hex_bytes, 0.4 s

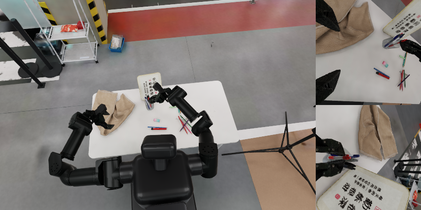R -97 1315 763, -67 71 23, 43 12 89, 10. L -364 1269 566, 50 82 28, 47 0 -88, 95. Camera 1437, -2 88 48, 100 2 0

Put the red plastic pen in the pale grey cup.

8167F87C18047FA7F8A8E800800800800800800000
